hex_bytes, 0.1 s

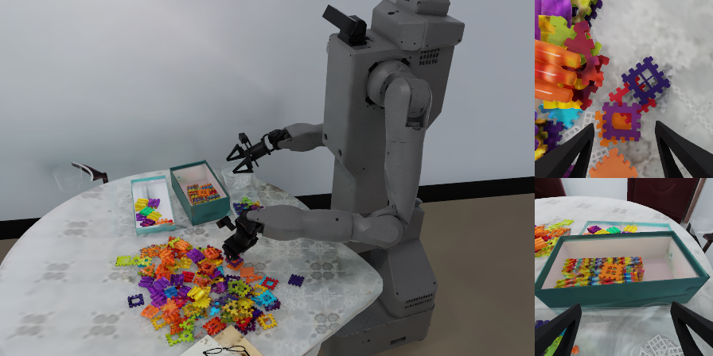R -140 1168 1801, -88 37 -31, -33 0 94, 89. L -110 1258 1379, -27 92 29, 66 -4 75, 61. Camera 1309, 0 56 83, 100 0 0

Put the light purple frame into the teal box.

80080080080080080002481081D8117F580080A4FB
